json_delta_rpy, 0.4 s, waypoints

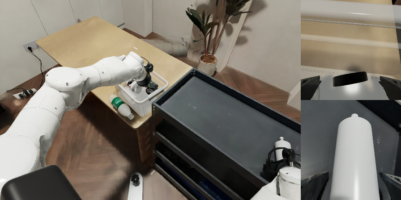R 667 -248 105, 74 4 -67, 41 -81 41, 67. L 609 441 83, 47 1 -88, 3 -100 0, 75. Camera 113 -67 816, 45 46 -77, 70 -71 -1

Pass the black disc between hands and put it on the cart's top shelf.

{"right": {"position": {"x": -19.9, "y": 5.2, "z": 60.5}, "rotation": {"roll": 2.7, "pitch": -1.0, "yaw": 9.8}, "grip": 0.99}, "left": {"position": {"x": 4.4, "y": 0.0, "z": -40.1}, "rotation": {"roll": 0.0, "pitch": 0.5, "yaw": 2.1}}}
